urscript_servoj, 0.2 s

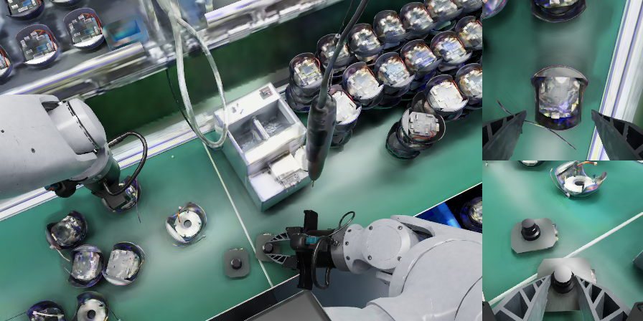R joints 26 34 -92 -131 13 9 13, 163 -115 24, 42 61 -67, 83 -56 0, 21. L joints -31 -85 71 -97 83 -22 22, 398 109 72, 1 0 -100, 99 17 1, 61. Camera 94 -15 802, 32 -15 -94, -43 -90 0
servoj([0.4546, 0.5933, -1.6071, -2.2893, 0.2313, 0.1571, 0.2260]) # right
rq_move(190) # right
servoj([-0.5331, -1.4919, 1.2440, -1.6888, 1.4479, -0.3904, 0.3769]) # left
rq_move(65) # left

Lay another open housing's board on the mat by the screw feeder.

servoj([0.4540, 0.5928, -1.6060, -2.2900, 0.2313, 0.1577, 0.2257]) # right
rq_move(229) # right
servoj([-0.4952, -1.5017, 1.2506, -1.6655, 1.4548, -0.3804, 0.3702]) # left
rq_move(64) # left
